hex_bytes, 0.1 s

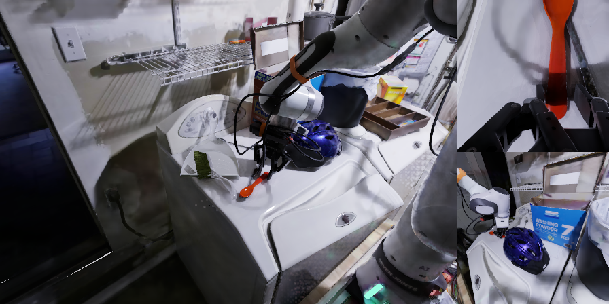R 139 545 631, -24 93 -29, -78 0 63, 38. Camera 561, 1 58 81, 100 -2 0

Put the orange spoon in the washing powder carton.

7F580081D800800800913
